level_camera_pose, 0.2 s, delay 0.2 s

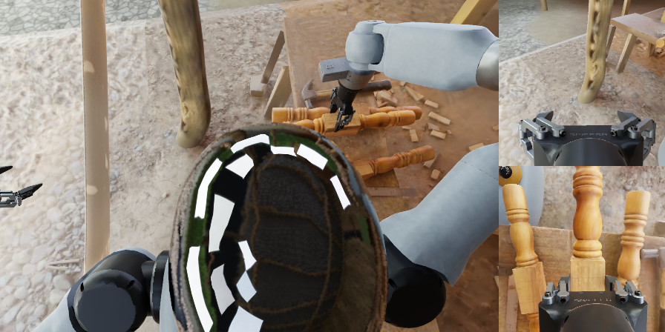R 255 767 524, 0 100 0, -12 0 99, 53. L -559 702 320, 38 60 71, 88 0 -47, 102. Camera 894, 0 90 44, 100 0 0
R564692381500600500488500599053 L360675330538560571588500453102

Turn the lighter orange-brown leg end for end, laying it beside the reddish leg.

R571692375500600500472500596012
